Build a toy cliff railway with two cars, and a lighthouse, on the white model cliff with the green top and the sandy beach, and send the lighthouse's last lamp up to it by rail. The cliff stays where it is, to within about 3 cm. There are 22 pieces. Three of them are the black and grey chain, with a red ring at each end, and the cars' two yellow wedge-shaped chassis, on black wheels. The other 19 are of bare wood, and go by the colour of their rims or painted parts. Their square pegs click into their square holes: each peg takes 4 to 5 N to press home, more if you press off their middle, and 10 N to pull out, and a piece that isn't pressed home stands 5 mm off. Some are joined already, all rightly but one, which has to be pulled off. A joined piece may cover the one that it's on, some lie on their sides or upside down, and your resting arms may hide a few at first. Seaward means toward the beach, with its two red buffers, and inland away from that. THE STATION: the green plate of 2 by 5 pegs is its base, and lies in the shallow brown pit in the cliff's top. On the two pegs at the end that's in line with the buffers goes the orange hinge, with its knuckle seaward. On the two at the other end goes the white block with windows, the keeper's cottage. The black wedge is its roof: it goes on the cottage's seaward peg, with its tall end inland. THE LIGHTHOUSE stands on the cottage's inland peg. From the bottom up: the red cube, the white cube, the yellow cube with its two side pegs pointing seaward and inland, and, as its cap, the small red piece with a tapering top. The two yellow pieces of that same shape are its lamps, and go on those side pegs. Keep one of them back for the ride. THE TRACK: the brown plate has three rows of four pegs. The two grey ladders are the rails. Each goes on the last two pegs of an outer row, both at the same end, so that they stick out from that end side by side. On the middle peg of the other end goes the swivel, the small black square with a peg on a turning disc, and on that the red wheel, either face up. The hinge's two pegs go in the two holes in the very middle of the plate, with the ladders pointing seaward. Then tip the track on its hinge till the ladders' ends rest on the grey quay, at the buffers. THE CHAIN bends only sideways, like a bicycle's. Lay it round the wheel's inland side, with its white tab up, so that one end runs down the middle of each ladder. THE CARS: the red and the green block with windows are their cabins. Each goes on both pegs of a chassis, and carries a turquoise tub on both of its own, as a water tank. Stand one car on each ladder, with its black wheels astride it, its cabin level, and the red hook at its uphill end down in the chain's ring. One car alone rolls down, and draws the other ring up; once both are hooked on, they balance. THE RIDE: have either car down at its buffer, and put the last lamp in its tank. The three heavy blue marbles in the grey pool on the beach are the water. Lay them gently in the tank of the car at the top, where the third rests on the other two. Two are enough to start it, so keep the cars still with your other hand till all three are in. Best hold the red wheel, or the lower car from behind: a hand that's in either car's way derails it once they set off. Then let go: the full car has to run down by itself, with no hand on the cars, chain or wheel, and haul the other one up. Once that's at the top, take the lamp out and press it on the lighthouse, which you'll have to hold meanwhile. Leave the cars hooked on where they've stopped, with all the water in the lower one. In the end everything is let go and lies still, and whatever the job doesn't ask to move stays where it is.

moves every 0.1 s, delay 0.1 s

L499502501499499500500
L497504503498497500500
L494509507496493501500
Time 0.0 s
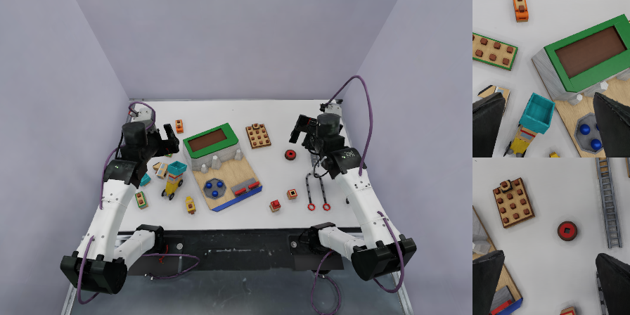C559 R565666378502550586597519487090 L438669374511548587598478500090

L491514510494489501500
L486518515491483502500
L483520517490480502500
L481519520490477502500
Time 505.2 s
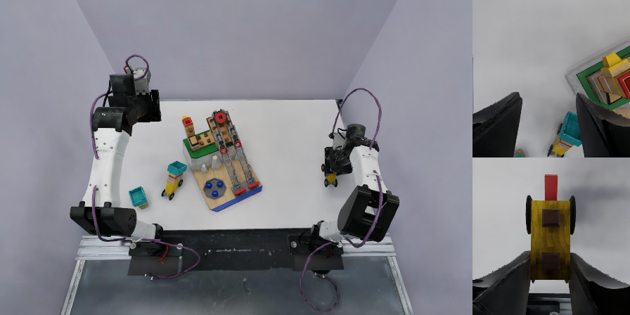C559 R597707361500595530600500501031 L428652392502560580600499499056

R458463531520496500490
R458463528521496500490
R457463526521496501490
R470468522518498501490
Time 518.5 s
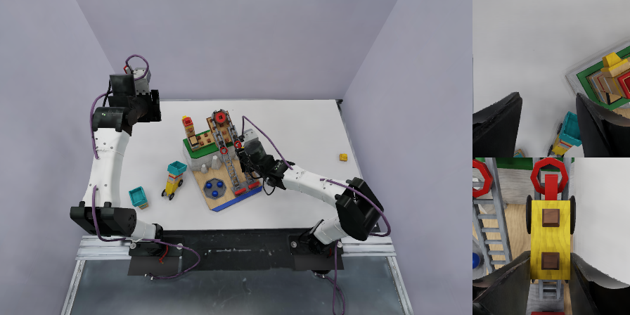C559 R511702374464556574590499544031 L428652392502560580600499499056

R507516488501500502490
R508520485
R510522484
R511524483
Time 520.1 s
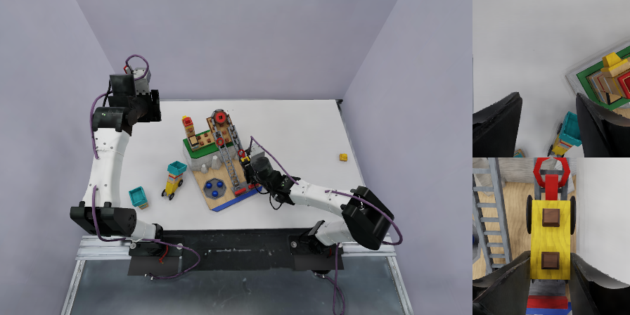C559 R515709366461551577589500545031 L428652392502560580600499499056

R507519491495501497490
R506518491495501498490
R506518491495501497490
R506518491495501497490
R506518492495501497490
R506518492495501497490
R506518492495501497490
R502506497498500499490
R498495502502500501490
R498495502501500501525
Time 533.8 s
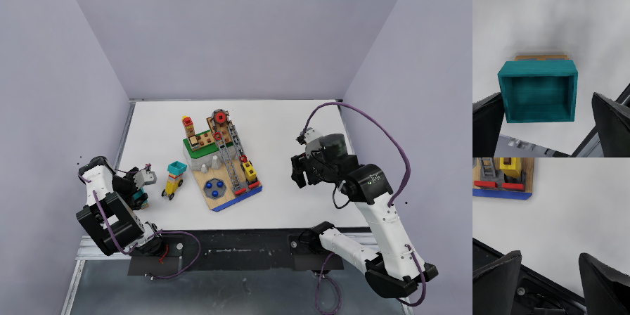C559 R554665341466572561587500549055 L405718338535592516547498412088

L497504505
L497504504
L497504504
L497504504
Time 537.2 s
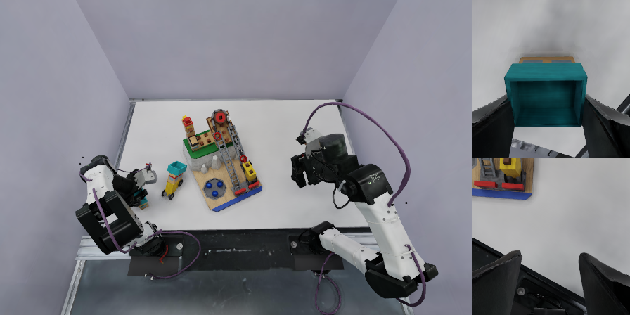C559 R554665341466572561587500549055 L404719339534593517547499412063

L505463501
L510454502
L525449502501500500490
L536445501502499499490
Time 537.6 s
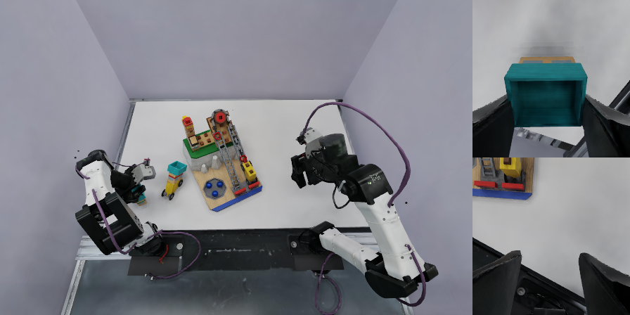C559 R554665341466572561587500549055 L405711341533593517546500411063

L547445500502498498490
L553445500501497497490
L555447501501496496490
L555448502501495496490
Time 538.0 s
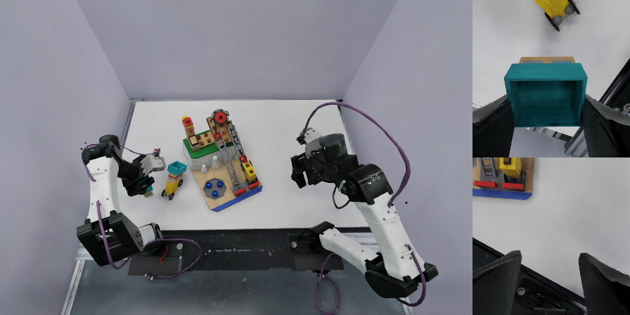C559 R554665341466572561587500549055 L418696344533593519542504409063

L552451502501493496490
L550453502501492497490
L546461501501492498490
L543470501500492498490
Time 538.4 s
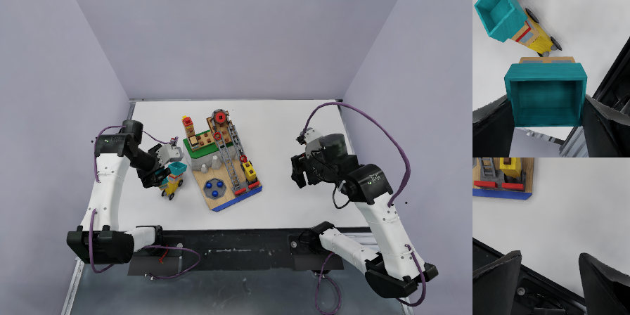C559 R554665341466572561587500549055 L434683345535592519540504408063

L531481500499491499490
L531488501499492499490
L534490502500492500490
L532491504502494499490
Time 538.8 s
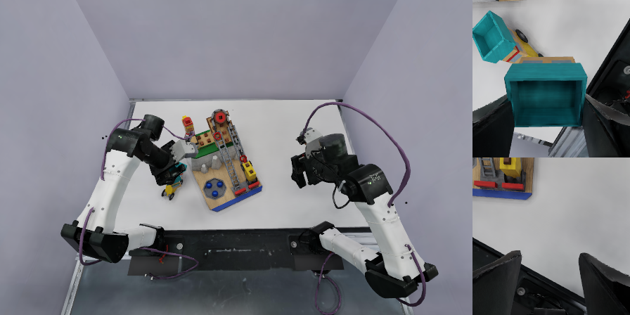C559 R554665341466572561587500549055 L446678344535592517542501409063

L537490507504494499490
L538491510505494498490
L540490511506494498490
L545491511506495497490
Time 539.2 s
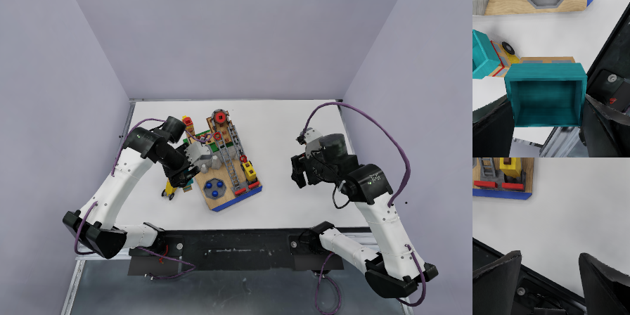C559 R554665341466572561587500549055 L456678341532594514542499409063

L546490512506494497490
L549490512506495496490
L552489512505495496490
L552490511505495495490
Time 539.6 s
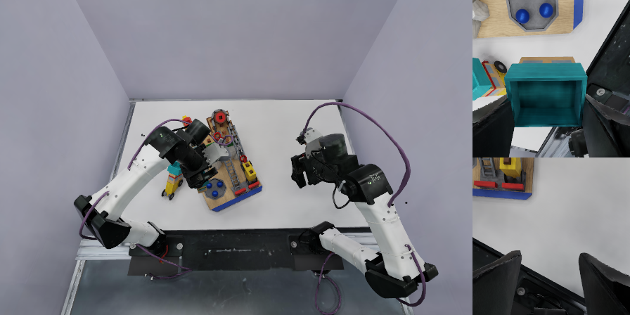C559 R554665341466572561587500549055 L469679341530594512542499409063

L552490510505495495490
L539489510506495495490
L539490512505496495490
L542490515505496495490
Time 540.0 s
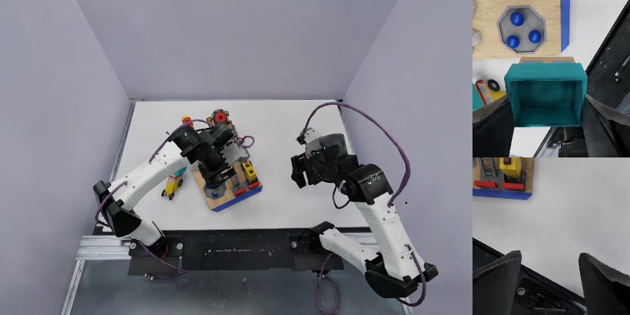C559 R554665341466572561587500549055 L483680341529595512542498409063

L546490516505497495490
L548495521505498495490
L545497528505498495490
L538495530505498494490
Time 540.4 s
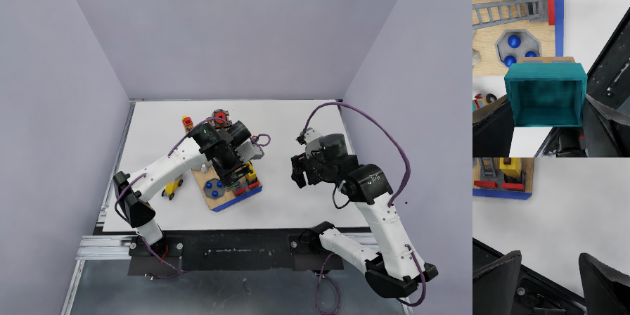C559 R554665341466572561587500549055 L496681344529595511543498410063

L534496534505498494490
L528496534505499494490
L524495534505499494490
L519494531505499494490
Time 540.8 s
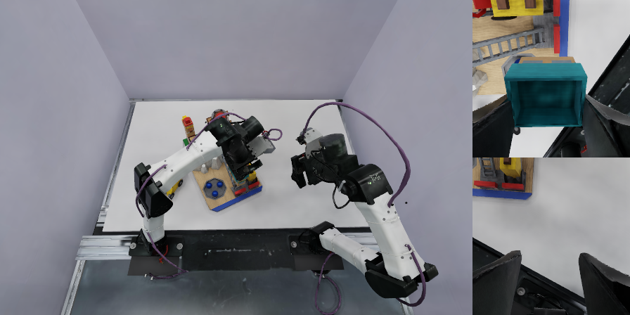C559 R554665341466572561587500549055 L505684351529595512544498410063

L515493527505500495490
L513492523505501495490
L513490521505501495490
L510491518504501495490
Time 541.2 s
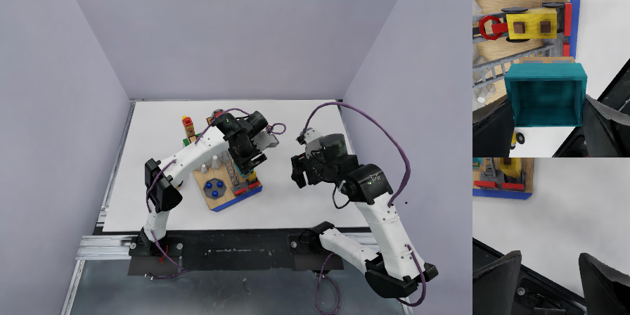C559 R554665341466572561587500549055 L509686357529595513546498411063

L508492517504501496490
L506492514503501496490
L507491514503502496490
L507491514503502496490
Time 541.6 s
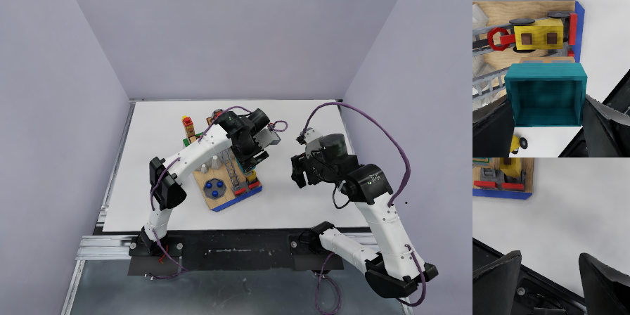C559 R554665341466572561587500549055 L511687360530594514546499411063

L506491512503502496490
L504491509503502496490
L503490507503501496490
L503489506503501496490
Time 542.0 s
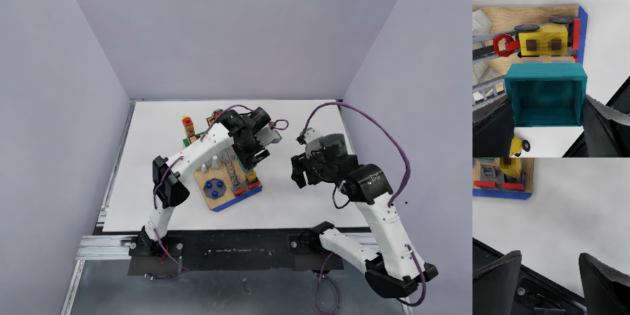C559 R554665341466572561587500549055 L512687362530594514545499411063

L503489506503501496490
L503489506503501496490
L503489506503501496490
L503489506503501496490
L503490506502501496490
L502493505502501497490
L502496502
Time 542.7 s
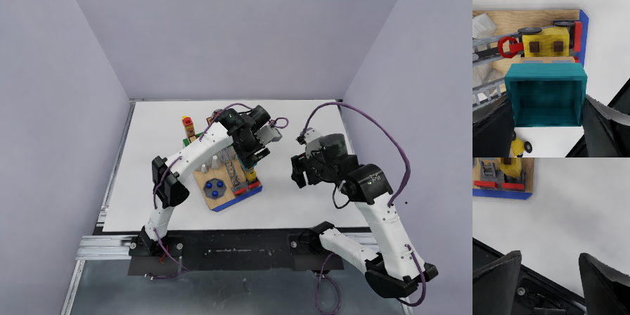C559 R554665341466572561587500549055 L512685363532593516545500411063

L502499500
L502499500
L502499500
L502499500
L502499500
L502499500
L502499500
L502499500
L502499500
L502499500
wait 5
L502501501
L504504502501500498490
L505507502501500497490
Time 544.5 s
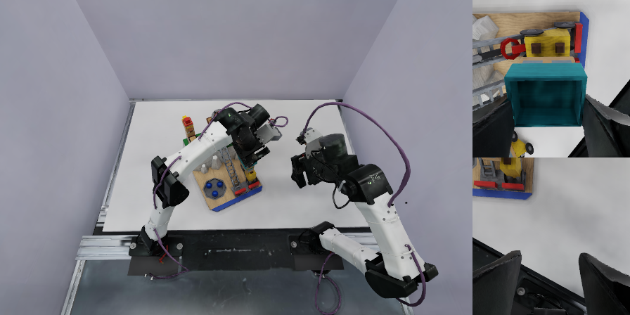C559 R554665341466572561587500549055 L513685364533593516544500410063

L504510502501499497490
L503508501502499497490
L503501502503499496490
L503496502504499495490
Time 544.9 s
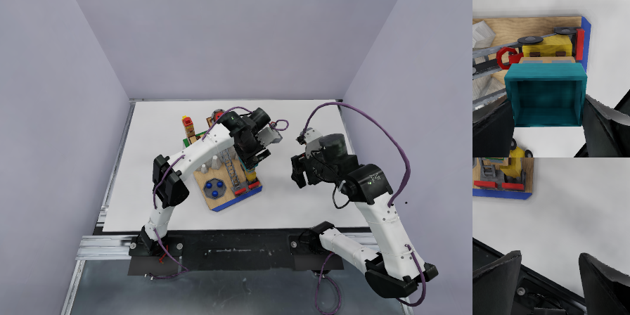C559 R554665341466572561587500549055 L514690365533593515544499410063

L503494501504498494490
L501494500503498496490
L500493499502498497490
L500493499502499497490
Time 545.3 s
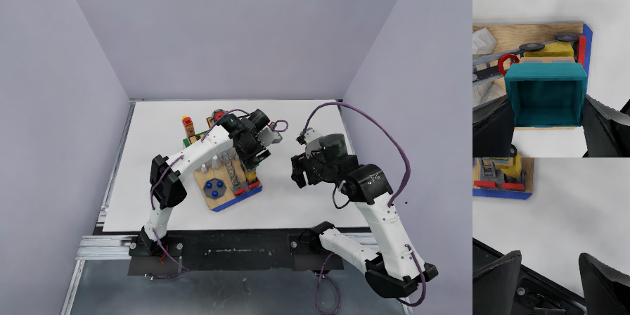C559 R554665341466572561587500549055 L515691365535592517544500410063

L499493498501498498490
L499494498
L498494497
L498493497
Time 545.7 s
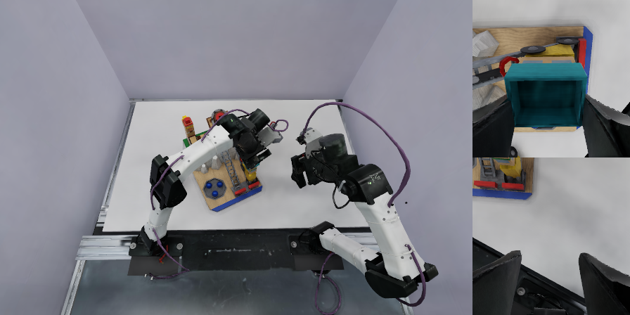C559 R554665341466572561587500549055 L515691366536591518544500410063

L498493497
L498494497
L497494497
L497494497
L497493497
L498493497
L498494497
L498494497
L498494497
L497493497
L497494497
L497494497
L497494497
L497494498
L497495498
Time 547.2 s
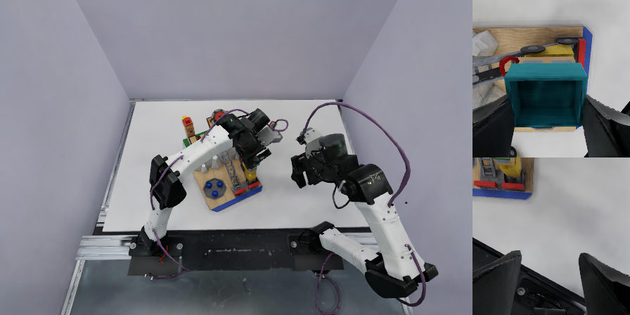C559 R554665341466572561587500549055 L515691366536591518545500411063

L497495498
L498495497
L498495497
L498495497
L498496498500499500490
L498496498
L498496498
L498496498
L498496498
L498496498
L498496499
L498496499
L498497499
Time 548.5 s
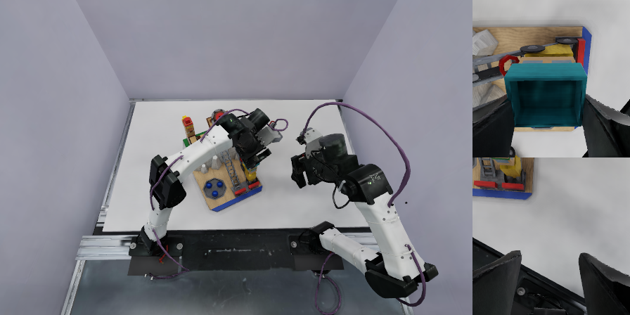C559 R554665341466572561587500549056 L515690366537591519546500411063

L499498499
L499498500
L499498500
L499498500
L499498500
L499498500
L499498500
L499498500
L499498500
L499498500
L499498500
L500498500
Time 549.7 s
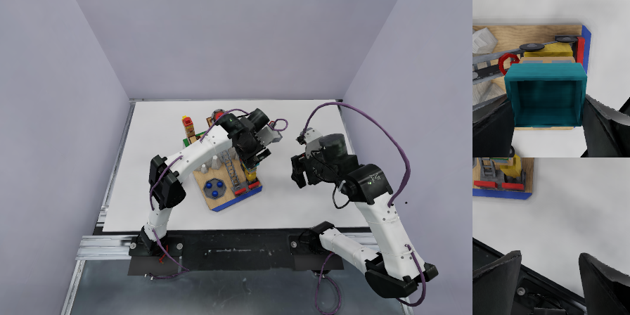C559 R554665341466572561587500549056 L515690365536591518546500411063

hold
hold
hold
hold
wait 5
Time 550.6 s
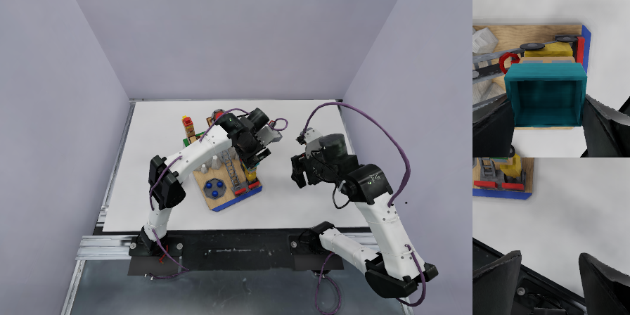C559 R554665341466572561587500549056 L515689365536591519546500411063

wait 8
L500501500
L500502500
L500505500499500501490
L500507501
L501510501498500502490
L501512501498500503490
L501513501498500503490
L501515501497500503490
L501517501497500503490
L501518501497500504490
L501519502497500504490
L501519502497500504490
L501519502497500504490
L501520502497500504490
L501519501497500504490
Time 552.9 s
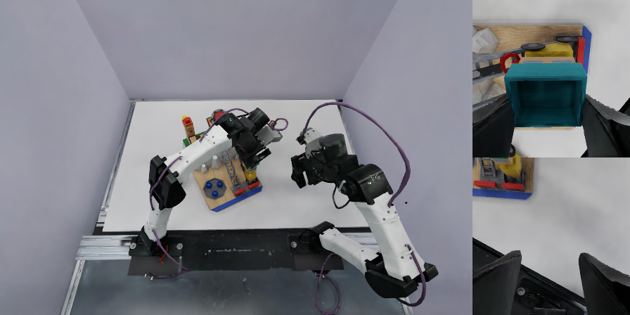C559 R554665341466572561587500549056 L515689366536591519546500411063

L501517501497500503490
L500513501497500502490
L500511501
L500511500
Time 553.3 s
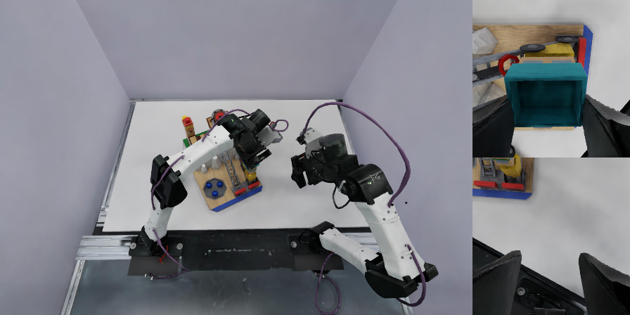C559 R554665341466572561587500549056 L515691366535592518546500411063

L500511500
L501511500
L500511500
L500511500
L500511500
L500511500
L500511500
L500511500
L501511500
L500510500
L500510500
L500511500
L501510500
L501510500
L501510500
L501511498497500502490
L502511495496501502490
L502511492495501501490
L503512489494502501490
L504512486493502501490
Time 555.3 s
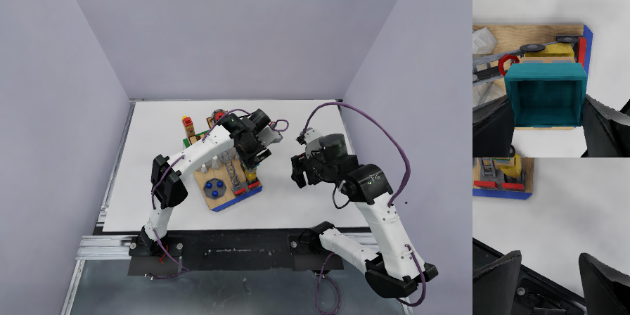C559 R554665341466572561587500549056 L515691366535592518546500411063

L504512485492502501490
L505513482491502501490
L506513480491503500490
L505513480491503500490
L505513480491502501490
L505513480491502501490
L504511483492502501490
L502508483492502501490
L502508483493502501490
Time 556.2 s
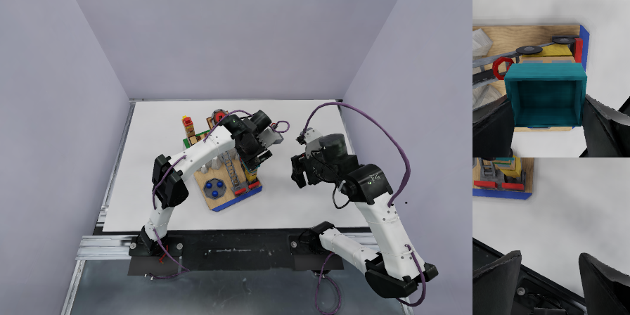C559 R554665341466572561587500549056 L516693365535592516545498411063

L502508483493502501490
L502508483492502500490
L502508483492502500490
L502508483492502501490
L502508483492502501490
L502508483493502501490
L502508483493502500490
L501511483492502502490
L499514483492502503490
L495522483491501506490
L491528483491501508490
L490530483490501508490
L488534483490501510490
L487533480489501510490
L486535480489501511490
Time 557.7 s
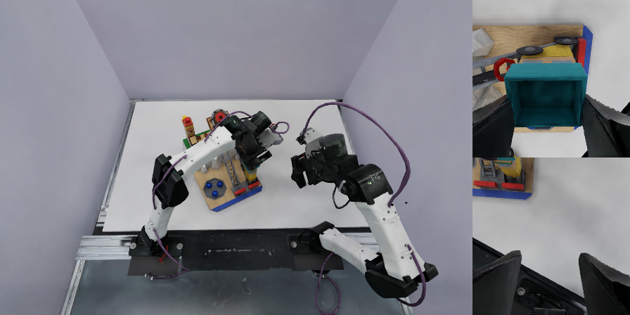C559 R554665341466572561587500549056 L516694365534593517546500411063

L484538480488501512490
L483540480488500513490
L482542480488500514490
L480545480487500515490
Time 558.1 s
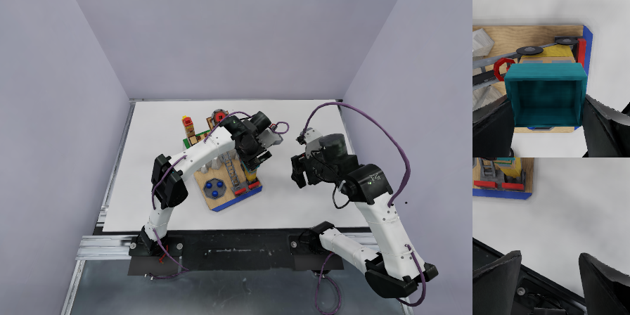C559 R554665341466572561587500549056 L516694365534592517546500411063

L480546480487500516490
L480546480487500516490
L480546480487500516490
L480546480487500516490
L480546480487500516490
L480546480487500516490
L480546480487500516490
L480546480487500516490
L480546480487500516490
L486532486491500511490
L491518492495500506490
L497505498499500502490
L503492504502500497490
L503493504502500497526
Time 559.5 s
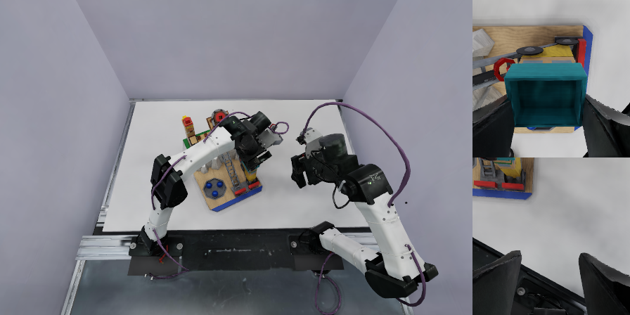C559 R554665341466572561587500549056 L516694365534592518546500411063

L502493503502500498526
L503494503502500498522
L503494503502500498500
L502494503502500498500
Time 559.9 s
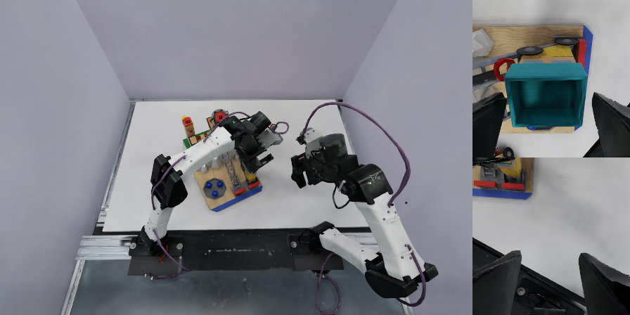C559 R554665341466572561587500549056 L516694365534592518546500411088

L502494503502500498500
L502494503502500498500
L502494503502500498500
L502494503502500498500
L502494503
L502494503
L502495502
L501496501
L501497500
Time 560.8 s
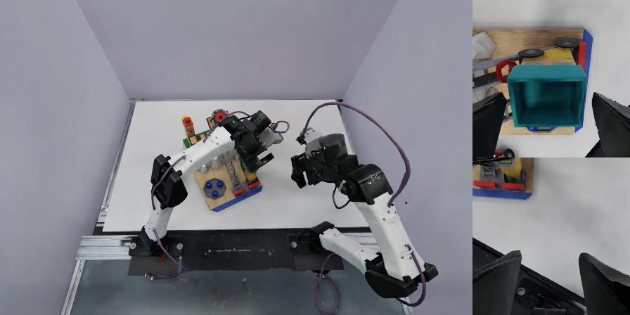C559 R554665341466572561587500549056 L516693366535592518546500411088

L500497500
L500497500
L500498501
L499498501
L499498501
L500498500
hold
hold
hold
L499498500
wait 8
L499495500
L499493500
L498483499501500498500
L497476498502500498500
L494467496501500498500
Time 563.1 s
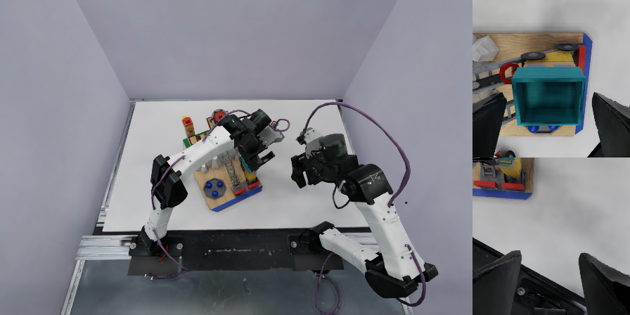C559 R554665341466572561587500549056 L517691367538590520546501411088

L492459493502500498500
L487459492501499498500
L483468491500499500500
L475481489498497502489
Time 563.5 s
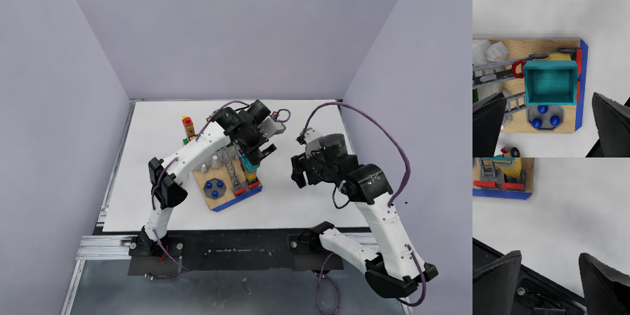C559 R554665341466572561587500549056 L518678367543587524546502411088

L470486489498495501489
L462489489499492500491
L457493489499490500500
L455495491499488499500
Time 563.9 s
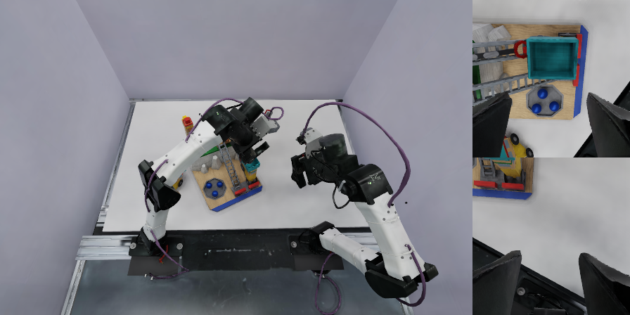C559 R554665341466572561587500549056 L512675364542588525547502412078

L455497494500486498500
L467501498500488499500
L467502498500488499500
L466502498501488498500
